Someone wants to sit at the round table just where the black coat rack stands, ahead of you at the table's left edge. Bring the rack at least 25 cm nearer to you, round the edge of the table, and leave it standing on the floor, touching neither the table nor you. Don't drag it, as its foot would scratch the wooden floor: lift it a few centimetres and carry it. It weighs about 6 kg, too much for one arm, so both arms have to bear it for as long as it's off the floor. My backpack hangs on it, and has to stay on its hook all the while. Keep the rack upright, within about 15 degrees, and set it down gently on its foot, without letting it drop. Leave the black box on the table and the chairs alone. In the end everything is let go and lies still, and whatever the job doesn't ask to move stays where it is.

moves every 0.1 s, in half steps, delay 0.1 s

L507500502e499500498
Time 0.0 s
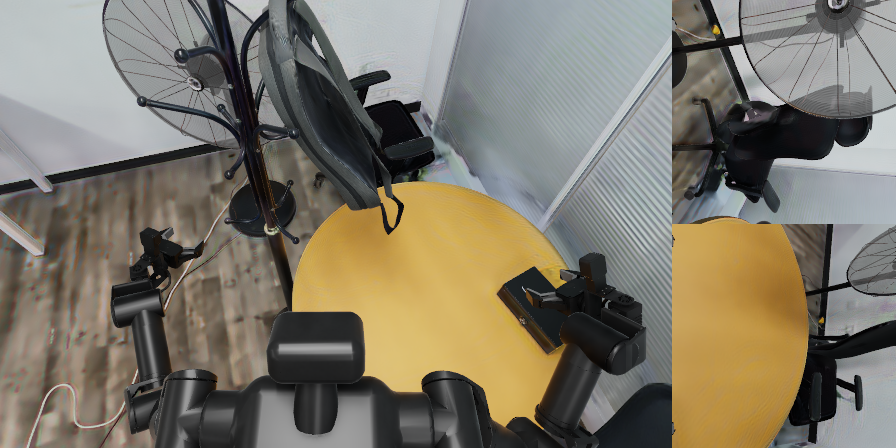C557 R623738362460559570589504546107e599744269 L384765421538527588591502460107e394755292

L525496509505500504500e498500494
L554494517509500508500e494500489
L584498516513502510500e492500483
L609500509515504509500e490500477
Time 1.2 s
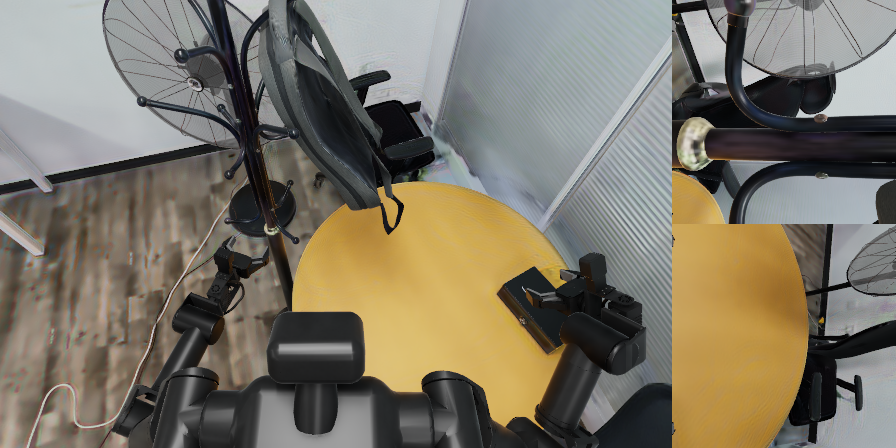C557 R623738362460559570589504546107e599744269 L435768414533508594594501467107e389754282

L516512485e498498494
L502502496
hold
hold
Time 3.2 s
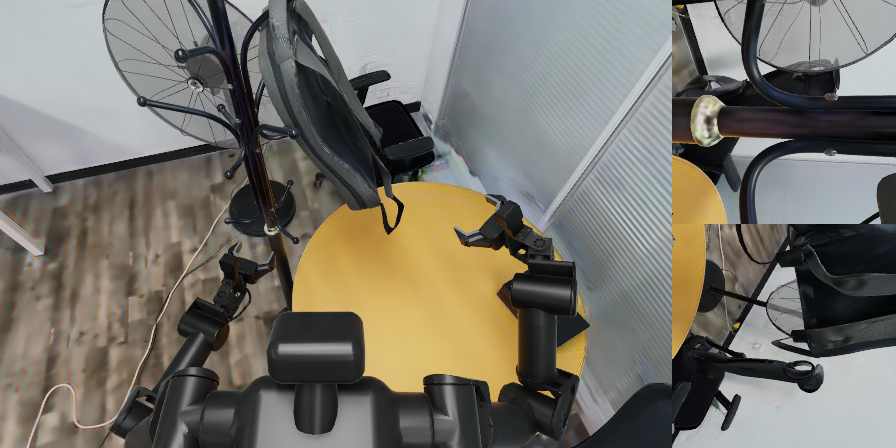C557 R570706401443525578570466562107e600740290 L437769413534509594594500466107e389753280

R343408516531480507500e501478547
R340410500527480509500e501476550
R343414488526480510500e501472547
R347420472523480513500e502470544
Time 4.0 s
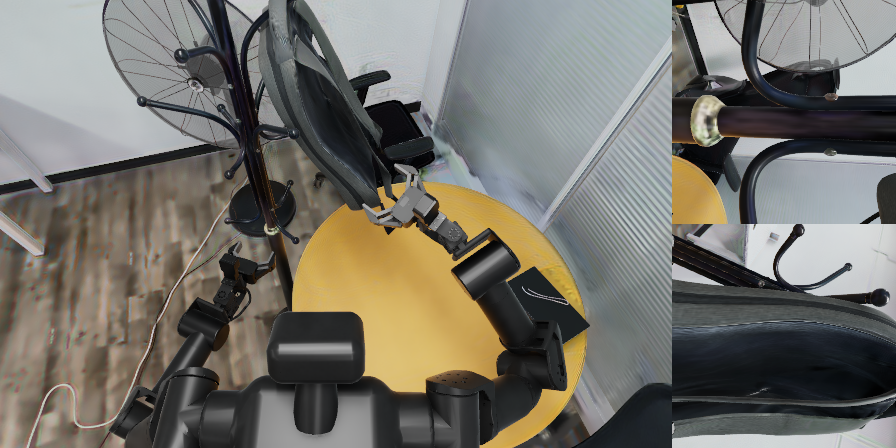C557 R508674393424487564564462567107e600729308 L437769413534509594594500466107e389753280

R400474443498490517500e502466532
R411488445493492513500e501464530
R424496448489494511500e502464529
R435506452486496511500e501466524
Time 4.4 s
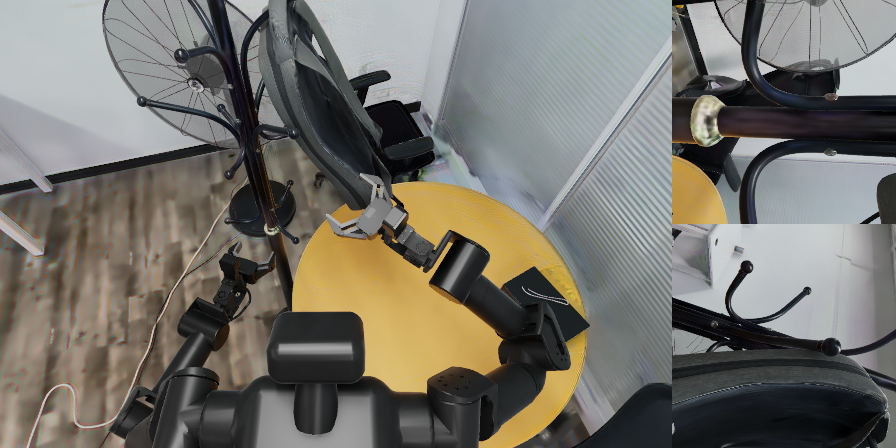C557 R493672384424483562565473572107e600723313 L437769413534509594594500466107e389753280

R446516456483498508500e503466520
R456526463482500504500e504468518
R467530467481504502500e502470516
R475534471481506502500e503472513
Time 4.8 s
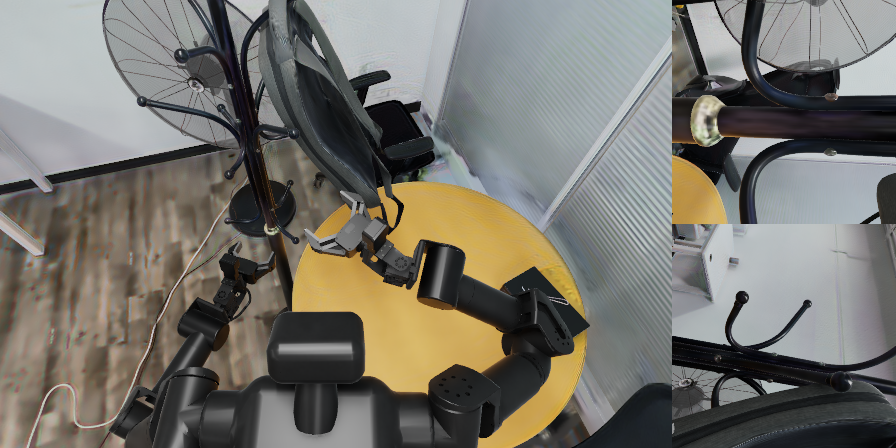C557 R484678376426489566567488573107e601717317 L437769413534509594594500466107e389753280

R480536475482506499500e503474510
R487540480482506496500e503476510
R494536482485506497500e503478508
R496534485486508495500e504480505
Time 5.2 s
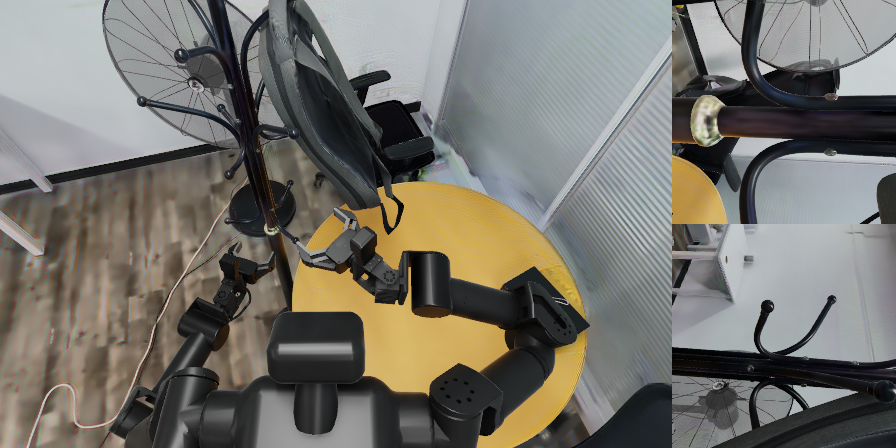C557 R482685373429497570570496571107e601713319 L437769413534509594594500466107e389753280

R499530488486508495500e502484506
R500524490490504497500e502488503
R501516492493502498500e503492500
R502512496e503494500
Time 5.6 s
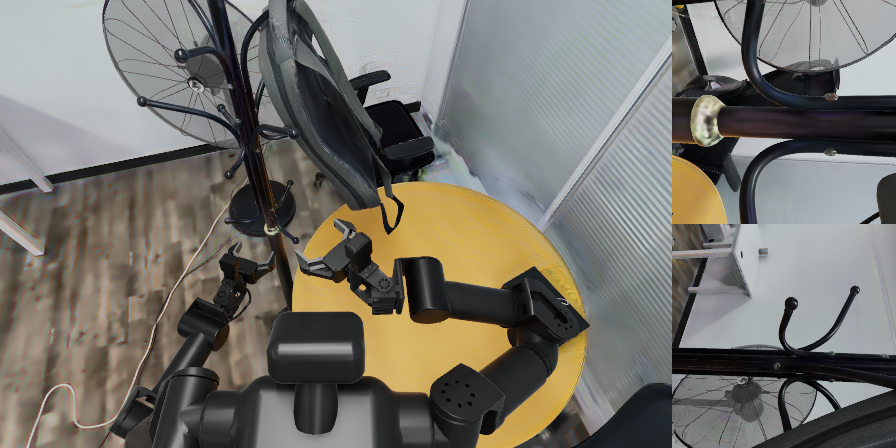C557 R482690371432505573573500568107e601710320 L437769413534509594594500466107e389753280

Re501496502
hold
hold
hold
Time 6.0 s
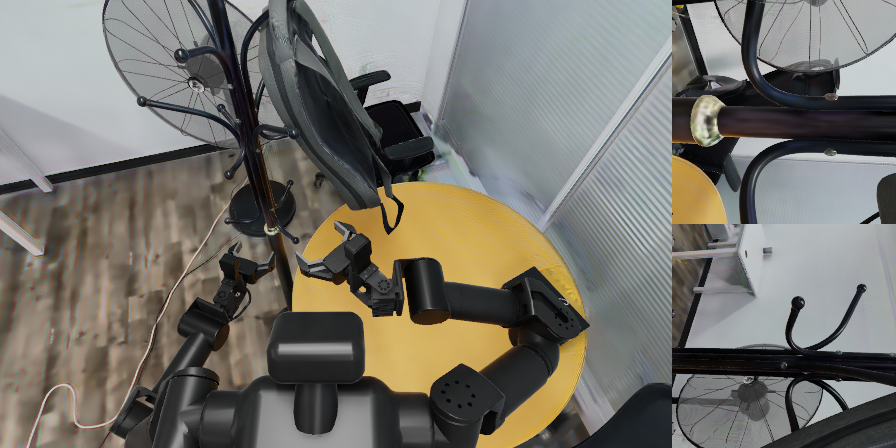C557 R482691371432505573573500568107e601710320 L437769413534509594594500466107e389753280

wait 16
R491498507500504500500
R481498515501504502500
R474498515501502502500
R479502516501504502500
R479500519
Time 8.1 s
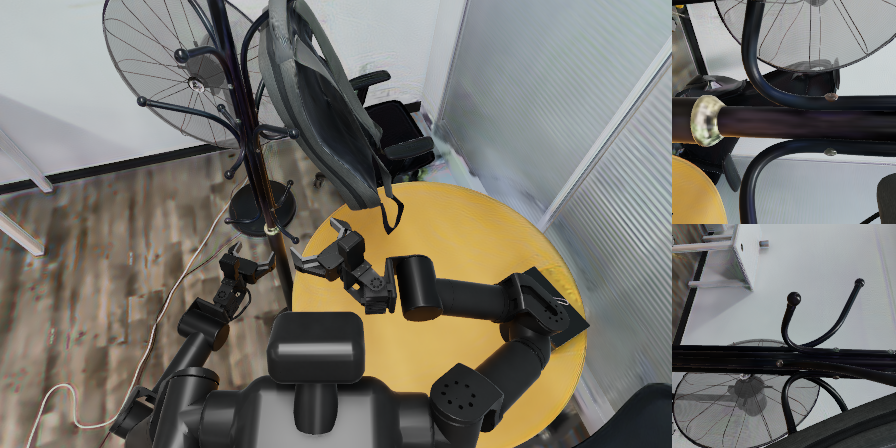C557 R478690374435503576576500565107e597711324 L437769413534509594594500466107e389753280

R479502522501502502500
R479498522503504500500
R478500520
R478498520501504502500
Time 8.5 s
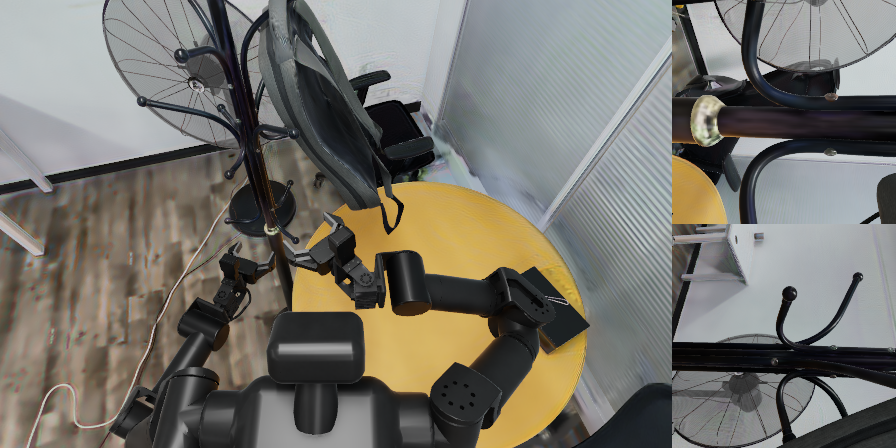C557 R474690379437502577577499563107e591713328 L437769413534509594594500466107e389753280

R479498522
R483500514
R486498518501502502500
R484500522503504500500
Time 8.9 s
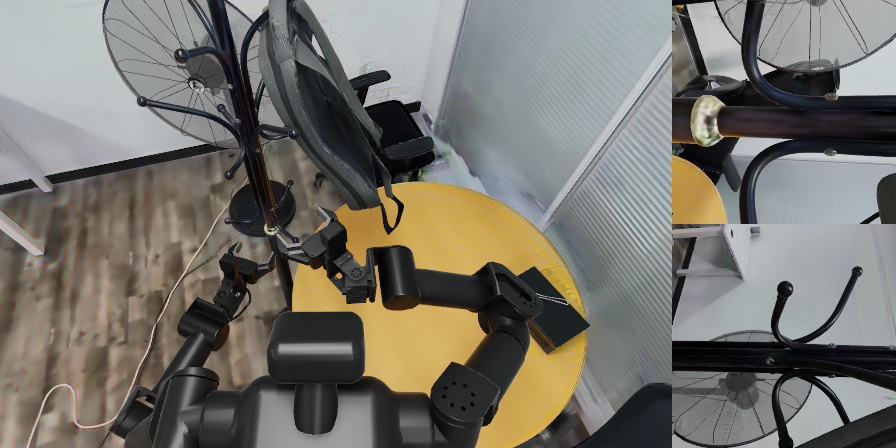C557 R471689382438500579579500562107e587714331 L437769413534509594594500466107e389753280

R481500525501504502500
R481498525501504502500
R484498525
R484498525501504502500
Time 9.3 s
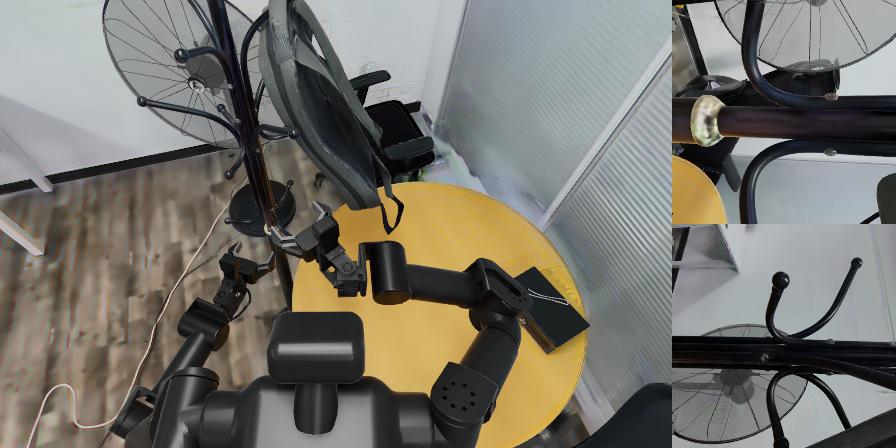C557 R468689387440499580580500560107e583715334 L437769413534509594594500466107e389753280

R486498518
R485498517500502500500
R488496524501504502500
R487498525
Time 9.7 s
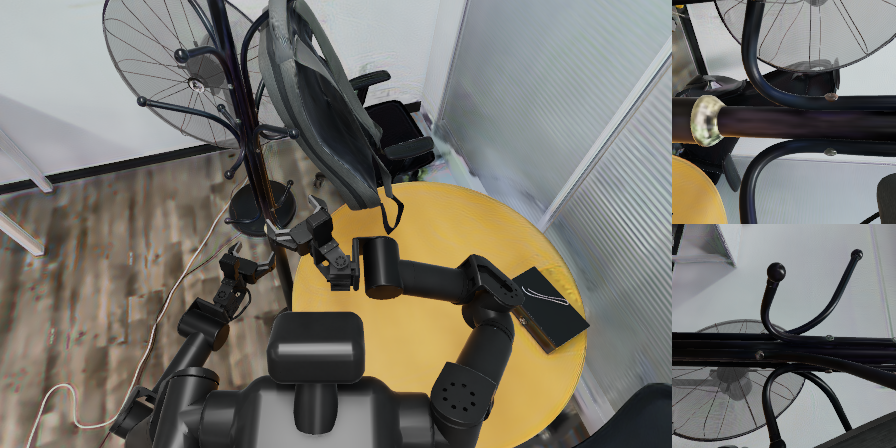C557 R466688391443497582582500557107e579715336 L437769413534509594594500466107e389753280

R485500527501504502500
R485496527
R484498525501504502500
R489498519
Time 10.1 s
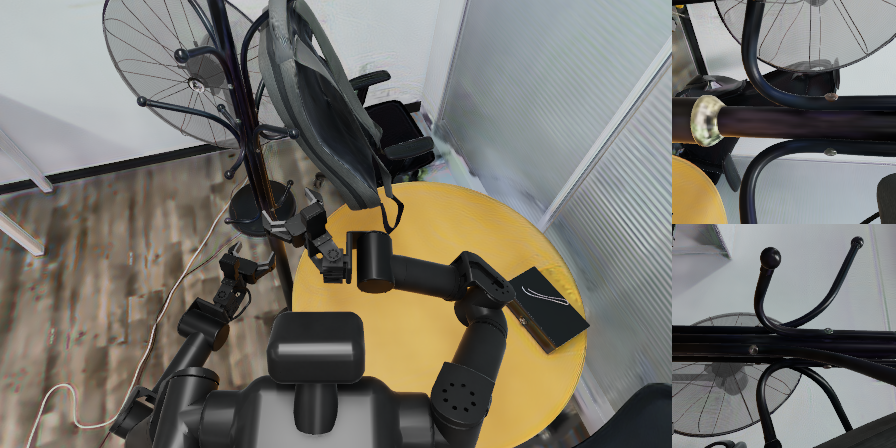C557 R464688397445496583584500555107e575715338 L437769413534509594594500466107e389753280

R489500519
R488498524
R485498527501502502500
R485498527
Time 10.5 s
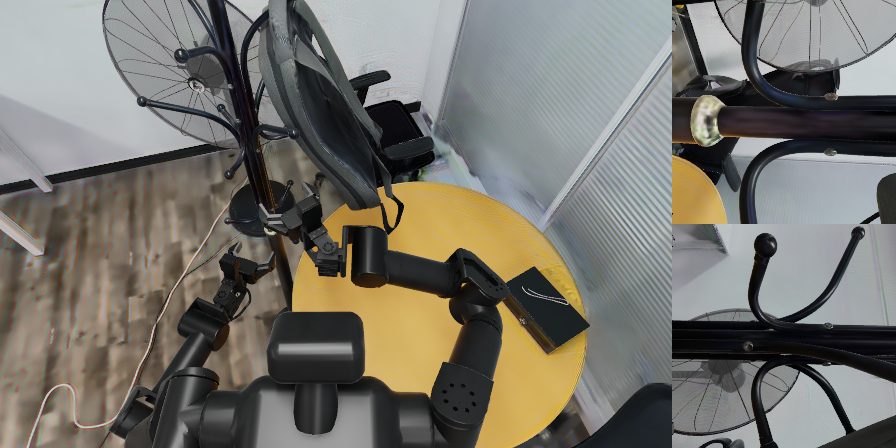C557 R462687402446495584584500554107e572715339 L437769413534509594594500466107e389753280

R486498524
R487496523
R488498520501502502500
R493500511
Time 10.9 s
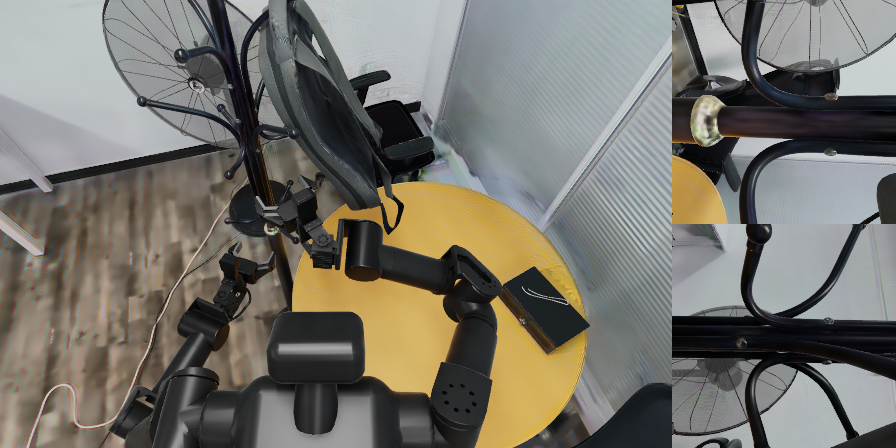C557 R459687406447494585585500553107e569714340 L437769413534509594594500466107e389753280

R492502509
R493502513
R491500515
R491498515
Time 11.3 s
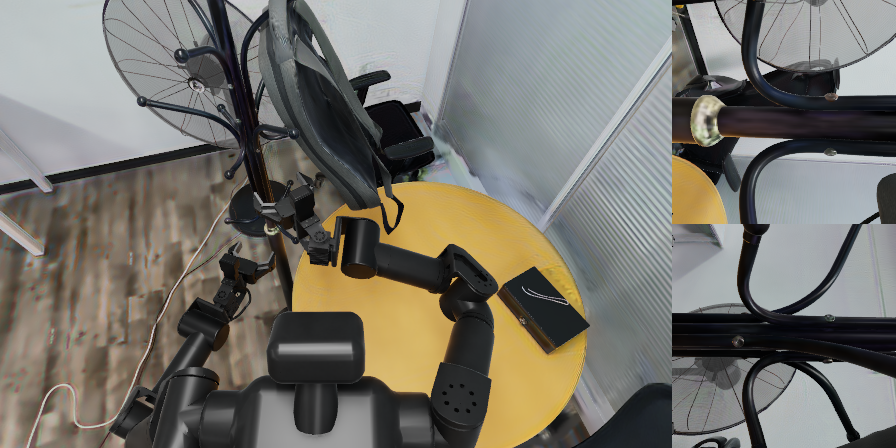C557 R458687409447494585585500553107e568714341 L437769413534509594594500466107e389753280

R491498512
R492500509
R492500509
R493500508
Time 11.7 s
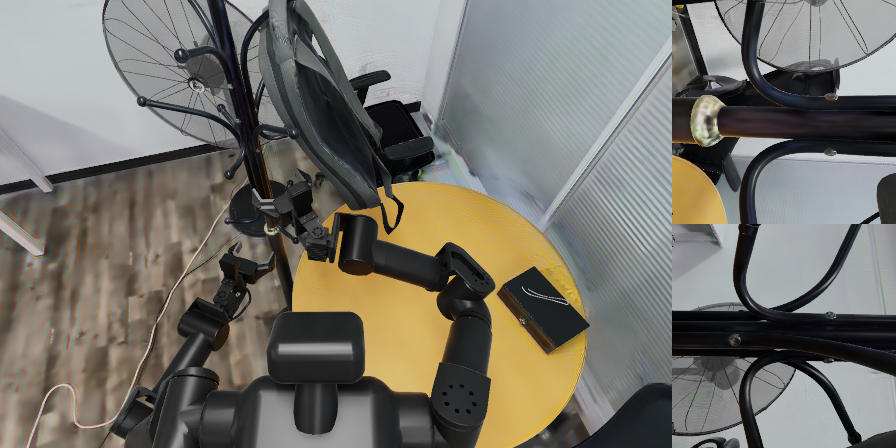C557 R457687411447494585585500553107e566714341 L437769413534509594594500466107e389753280

R493500508
R493500508
R493500508
R495500506
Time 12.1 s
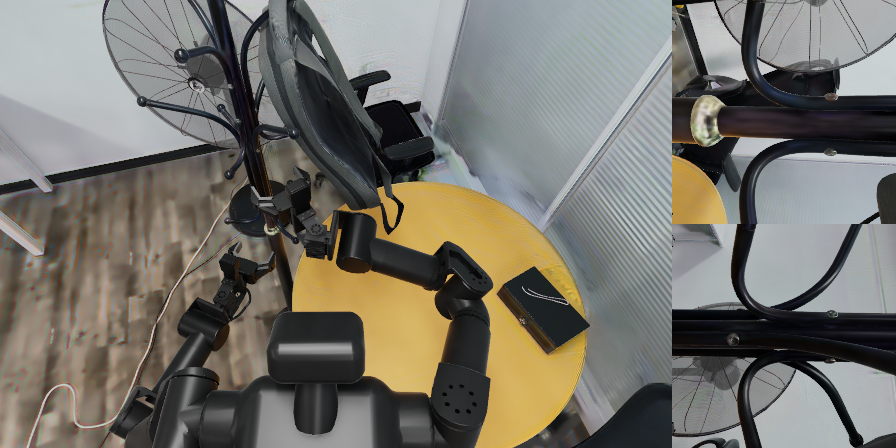C557 R457687413447494585585500553107e565714342 L437769413534509594594500466107e389753280

R494500505
R494500505
R492500506
R493500508
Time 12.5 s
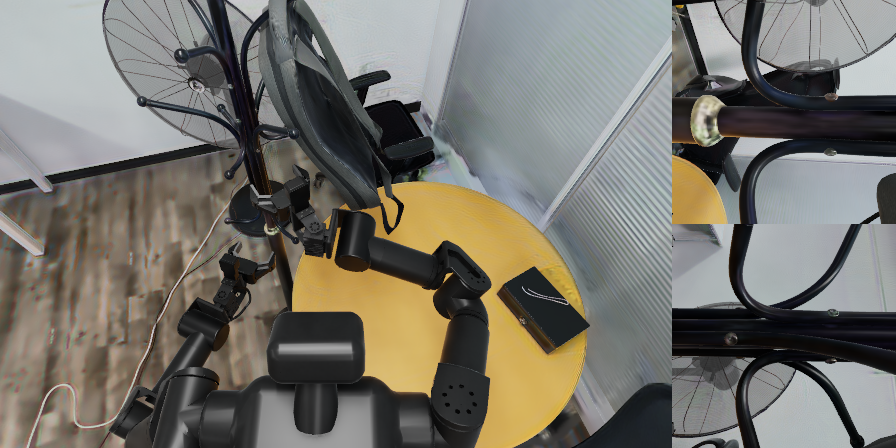C557 R456687414447494585585500553107e564713342 L437769413534509594594500466107e389753280

R493500508e496488505
R495500506e498488504
R496500505
R498500501
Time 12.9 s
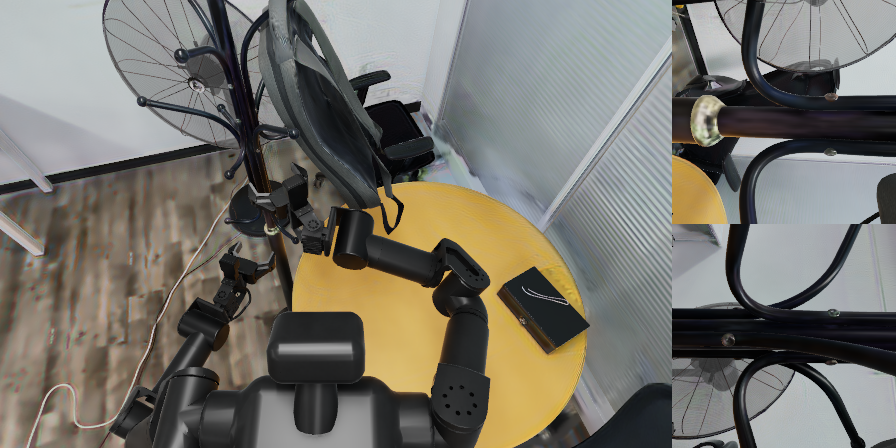C557 R455687415447494585585500553107e564712343 L437769413534509594594500466107e389753281

hold
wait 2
R492502509499500498494 L506500511500500500491
R485502519499498498494 L512500521500500500491
R480504523500498500495 L517498528501500502493
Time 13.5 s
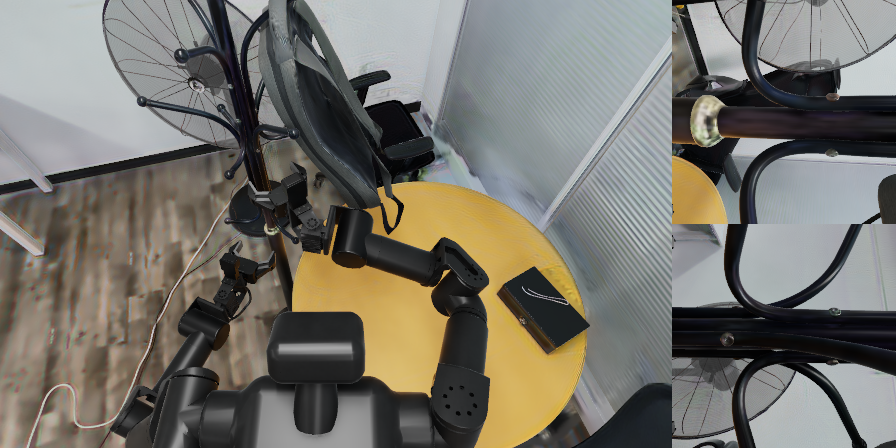C557 R453687418447495584584500554102e561711343 L438770415533509594594500466099e390754283

R481504525 L519496528
R482504522 L518496526
R483500524499500498491 L517496528502500499488
R483500524499500498491 L515496529502500499488
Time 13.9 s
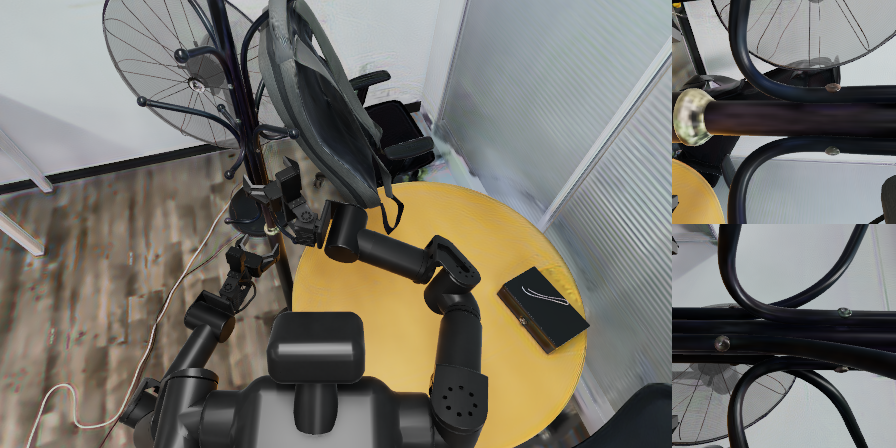C557 R450688422446495584584500554099e558710344 L441770419533509594594501466095e393755287

R483500524500500500493 L515496529500500500491
R483502524e482482506 L515496529
R483502524e483478508 L514496527
R483500524500500497490 L514496527502500499486
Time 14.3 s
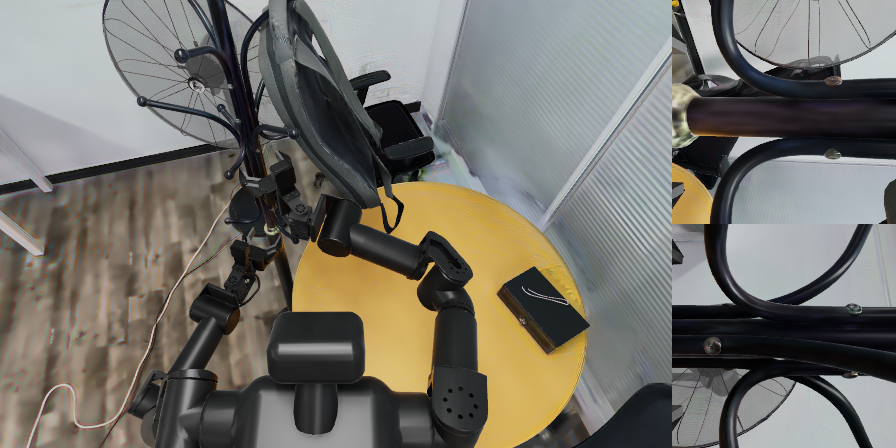C557 R447688427446495584584500554093e553708346 L443769425533509594594501467087e396756292

R483500524500500497490 L513496530502500499486
R484498525500500500492 L513496530500500500490
R488498520 L511494524
R489496519500500500490 L510490523502500499487
